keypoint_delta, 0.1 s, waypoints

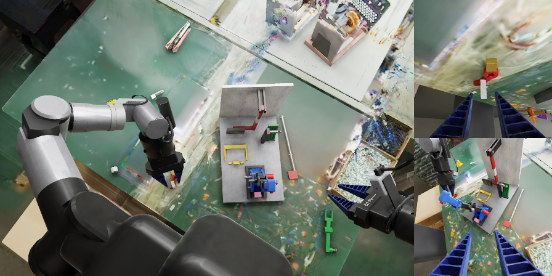R 322 825 103, -61 63 48, 75 28 60, 40. L -115 1093 165, 16 87 -47, 95 0 32, 38. Camera 1130, 0 96 28, 100 0 0

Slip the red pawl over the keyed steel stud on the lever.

R500500500497498496504501502 L500502500497500497505500501
